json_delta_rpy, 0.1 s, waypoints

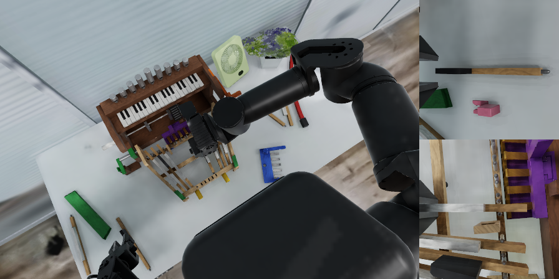R 349 -61 69, 0 -1 -100, -9 -100 1, 9. L 229 303 87, 50 6 -87, -12 99 0, 27. Camera 163 28 848, 26 -16 -95, -52 -85 0

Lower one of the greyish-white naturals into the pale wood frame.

{"right": {"position": {"x": -7.4, "y": 0.3, "z": -0.1}, "rotation": {"roll": 0.5, "pitch": 0.2, "yaw": 0.5}, "grip": 0.00}, "left": {"position": {"x": 0.3, "y": -0.9, "z": 0.7}, "rotation": {"roll": 0.2, "pitch": 0.1, "yaw": -0.2}}}
